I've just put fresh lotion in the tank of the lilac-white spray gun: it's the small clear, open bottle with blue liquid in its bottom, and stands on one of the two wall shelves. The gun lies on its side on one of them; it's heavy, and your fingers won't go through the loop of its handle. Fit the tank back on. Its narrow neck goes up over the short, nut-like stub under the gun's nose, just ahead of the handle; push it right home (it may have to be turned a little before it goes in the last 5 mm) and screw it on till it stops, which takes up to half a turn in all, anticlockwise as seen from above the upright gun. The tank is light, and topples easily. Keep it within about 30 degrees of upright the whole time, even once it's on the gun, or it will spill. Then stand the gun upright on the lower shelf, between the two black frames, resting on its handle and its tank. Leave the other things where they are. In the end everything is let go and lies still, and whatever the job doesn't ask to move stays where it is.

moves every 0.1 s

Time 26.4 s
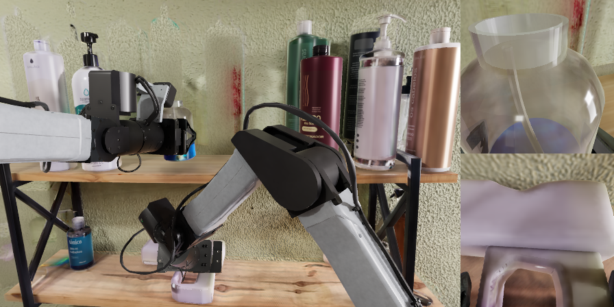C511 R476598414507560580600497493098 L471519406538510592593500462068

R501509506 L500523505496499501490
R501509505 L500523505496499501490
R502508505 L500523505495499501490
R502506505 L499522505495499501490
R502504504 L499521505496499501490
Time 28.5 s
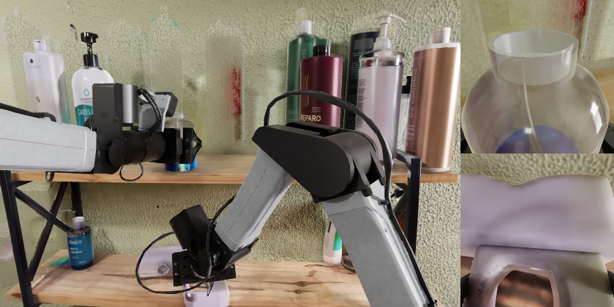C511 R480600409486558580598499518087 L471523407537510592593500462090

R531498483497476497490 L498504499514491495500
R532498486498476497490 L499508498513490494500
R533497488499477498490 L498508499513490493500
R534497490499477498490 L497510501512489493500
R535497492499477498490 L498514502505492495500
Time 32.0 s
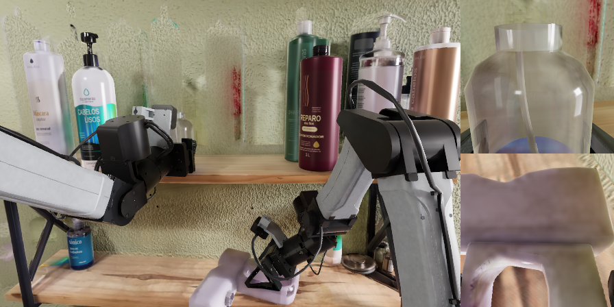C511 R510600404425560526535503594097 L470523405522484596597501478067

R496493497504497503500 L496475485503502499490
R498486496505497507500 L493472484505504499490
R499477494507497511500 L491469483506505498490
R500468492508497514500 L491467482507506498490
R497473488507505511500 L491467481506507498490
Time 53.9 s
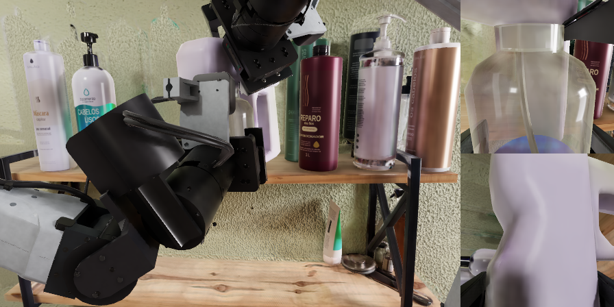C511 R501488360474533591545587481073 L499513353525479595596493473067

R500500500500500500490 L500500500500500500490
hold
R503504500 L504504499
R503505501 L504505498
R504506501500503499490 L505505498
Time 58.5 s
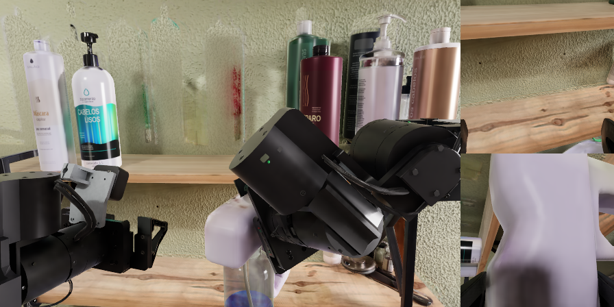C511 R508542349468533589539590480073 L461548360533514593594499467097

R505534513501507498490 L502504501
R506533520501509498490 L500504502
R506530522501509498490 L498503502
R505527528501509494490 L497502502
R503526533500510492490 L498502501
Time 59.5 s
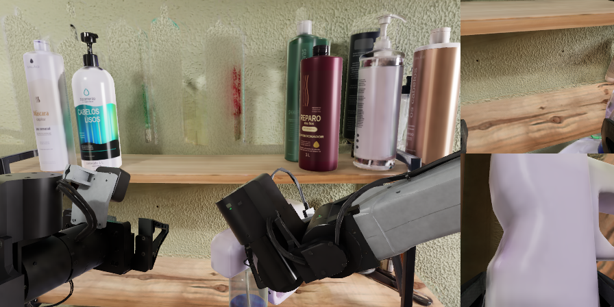C511 R512561372496530595531591472073 L461549360533516593594499467097

R498510540497502496490
R496506539497500498490
R495504540497500499490
R492499542498500500490
R487492543500500503490
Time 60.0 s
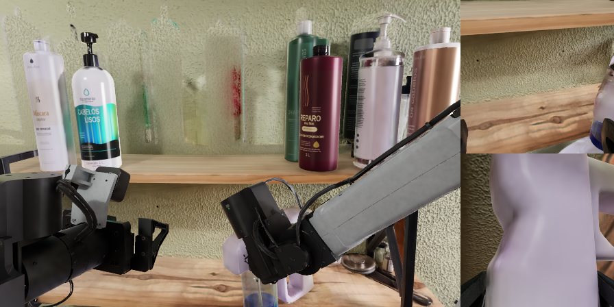C511 R517570388512534593533587464073 L461549360533516593594499467097

R483483534501498505490
R482483530501497505490
R484484528501497505490
R485483529502498505490
R485484527502497505490
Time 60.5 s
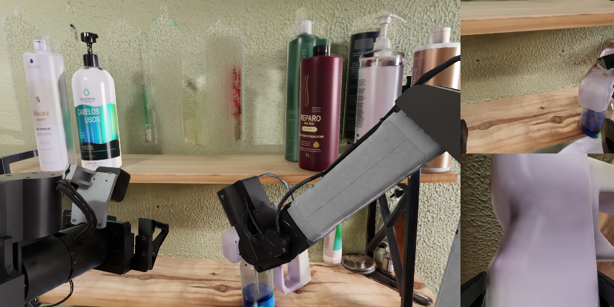C511 R517571397517534592531587462073 L461549360533516593594499467097

R485484524502496505490
R485484522502496505490
R485485521502496505490
R485485521501496505490
R486486521501496504490
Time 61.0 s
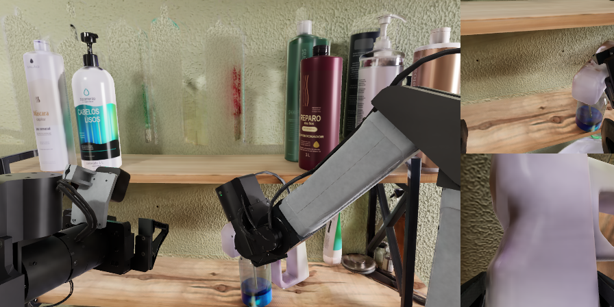C511 R517571401519534592530588462073 L461549360533516593594499467097

R486486520501496504490
R486486516501495504490
R486486514501494504490
R487486512501494504490
R487486512501494504490
R486486512501494504490
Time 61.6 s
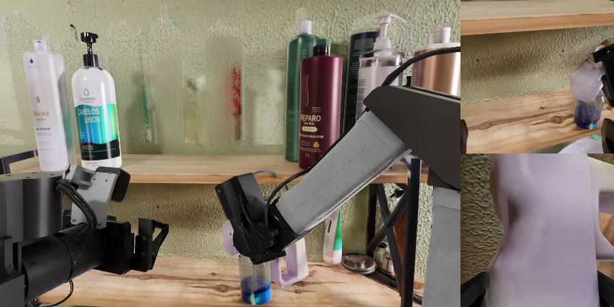C511 R517571403520534592529587461073 L461549360533516593594499467097

R486486512501494504490
R487486510502495504490
R488487507502496504490
R492490504502497504490
R495493502501498503490
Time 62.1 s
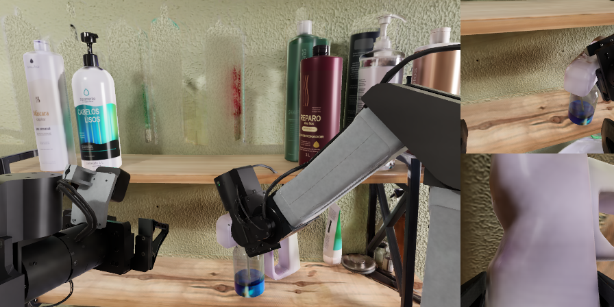C511 R514568405515534593529588463073 L461549360533516593594499467097

R498497501
R500496501
R501496500
R501496500
R500496500
R501496500
R500498501503500501490
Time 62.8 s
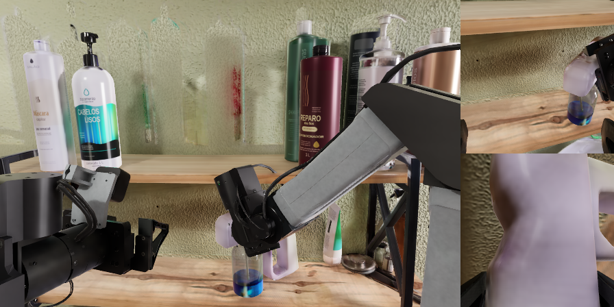C511 R513568406514534593528589463073 L461549360533516593594499467097

R499500501505499501490
R500505500504499500490
R503517496499499497490
R505529494495499494490
R505532493494499494490
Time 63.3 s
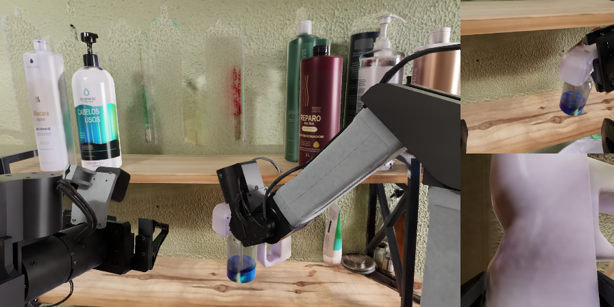C511 R512563408512526596523593471073 L461549360533516593594499467097

R505535493494499494490
R505537492494499494490
R505535492494499494490
R505532491494499494490
R505529491494499495490
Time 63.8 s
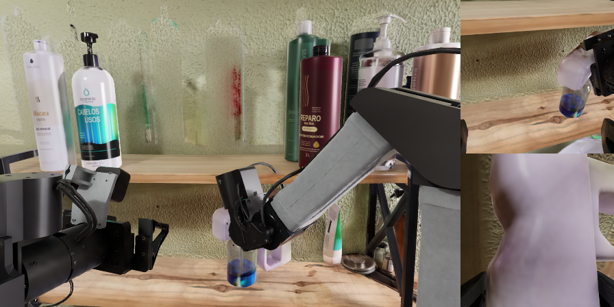C511 R512566408513527595524593471073 L461549360533516593594499467097

R505527491494499495490
R505526491495499495490
R505526491495498495490
R504524492495498495490
R502518495496499496490
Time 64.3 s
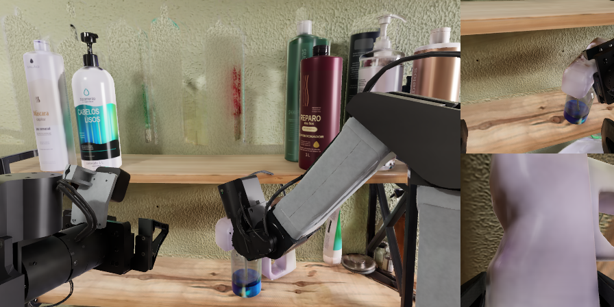C511 R513570406514529595527591468073 L461549360533516593594499467097

R499508498
R500505499
R500505499
R500506500498499499490
R500507500497499499490
R499507501497499499490
R499508501496499499490
R498508501496499499490
R498507501497499500490
R498507501497499500490
R498507501496499500490
R498507501496499500490
R498507501497499500490
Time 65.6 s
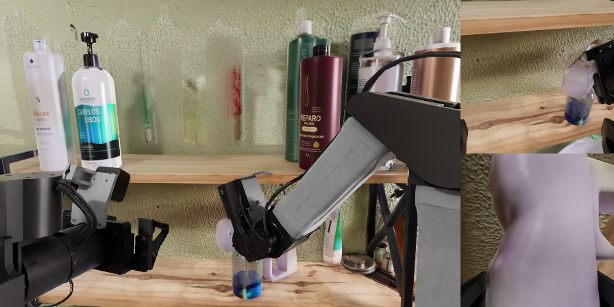C511 R514571406514530594526591467073 L461549360533516593594499467097

R497506500498498499490
R497506500498498499490
R497506500498498499490
R498507500
R498508499
R498508498
R499509498
R499508498498498499526
R500508497498498499526
R500508496498498499521
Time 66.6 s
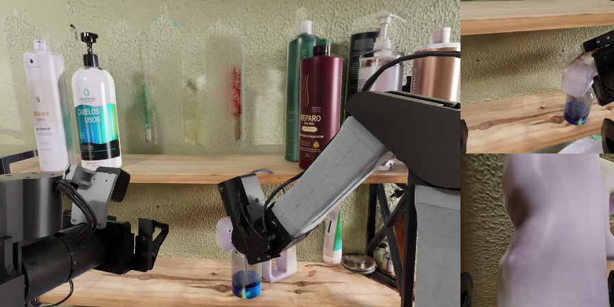C511 R513570407514529595527591468096 L461549360533516593594499467097

R502511494497498499500
R504511489496498500500
R507509484496498500500
R513508475496498501500
R520511467496498500500
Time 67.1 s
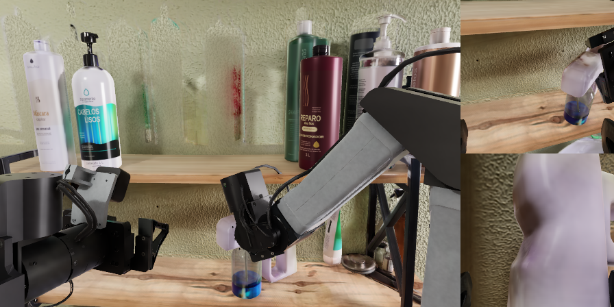C511 R516566405515528595526591469097 L461549360533516593594499467097

R522513458496499500500
R518518455494498499500
R514517458495498500500
R511518470496499501500
R508522473495499501500
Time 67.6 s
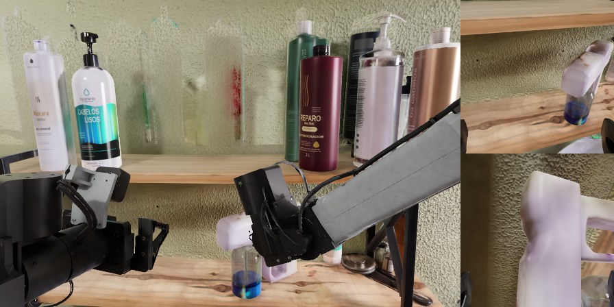C511 R521562393515526595527592470097 L461549360533516593594499467097

R506526474494499499500
R505525473494499500500
R506523476495499500500
R506524478495499500500
R506525480494499500500
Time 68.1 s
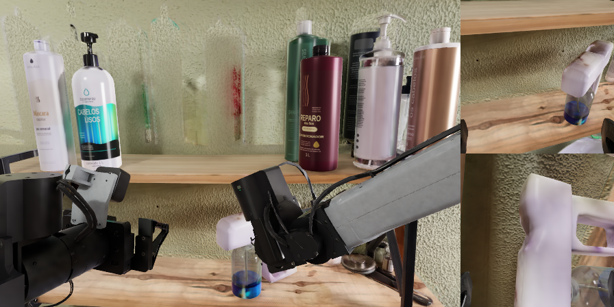C511 R521561387515527595527592470097 L461549360533516593594499467097

R506526481494499499500
R505525482495499500500
R505524482495499500500
R506526485494499499500
R506526488495499499500
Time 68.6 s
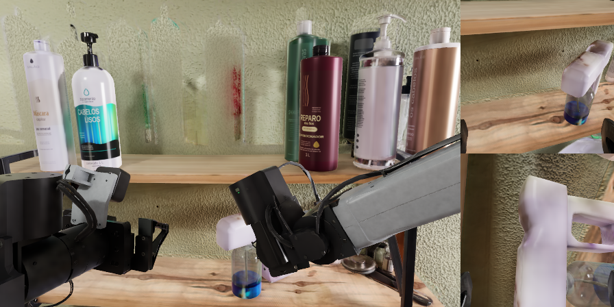C511 R522560383515527595526592470097 L461549360533516593594499467097

R505527490495498499500
R504527490494498499500
R503527491494498499500
R503526491494498499500
R502522493495498499500
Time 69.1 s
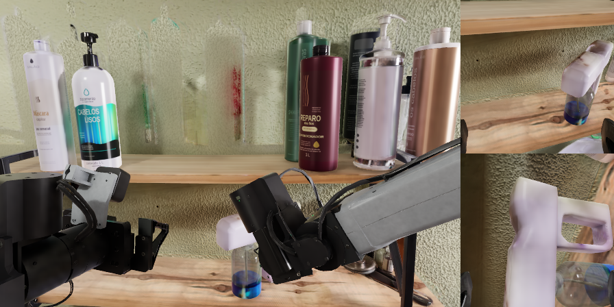C511 R523564382516529594526591468097 L461549360533516593594499467097

R501516495497498500500
R499509497498498500500
R498504499
R498500500
hold
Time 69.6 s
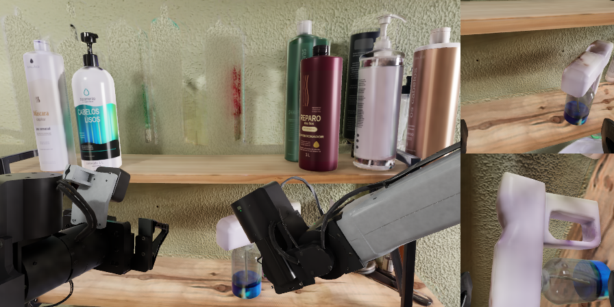C511 R523567381514531594527590466097 L461549360533516593594499467097

hold
hold
hold
hold
hold
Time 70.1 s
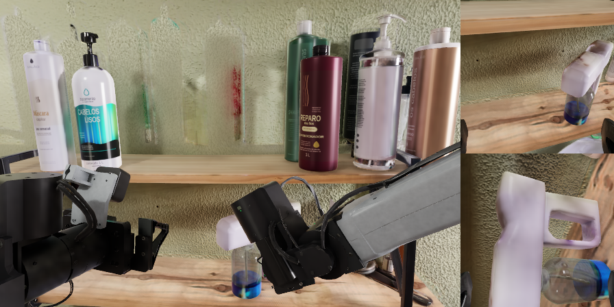C511 R523567381514531594527590466097 L461549360533516593594499467098

hold
hold
hold
hold
hold
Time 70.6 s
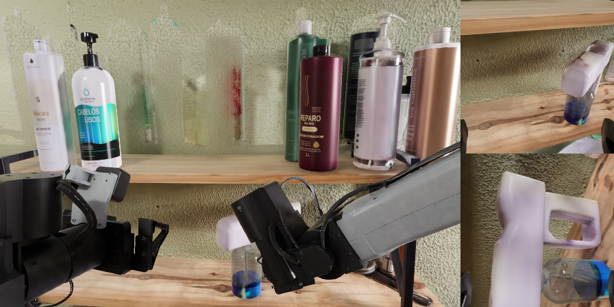C511 R523567381514531594527590466097 L461549360533516593594499467098

hold
hold
hold
hold
hold
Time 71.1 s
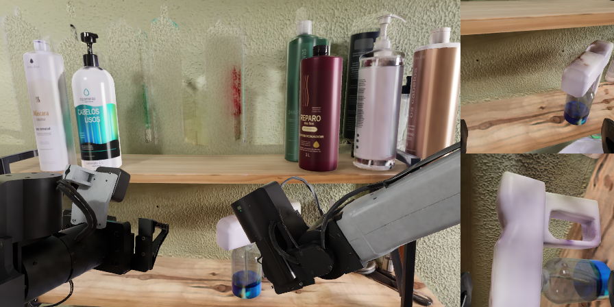C511 R523567381514531594527590466097 L461549360533516593594499467098

done
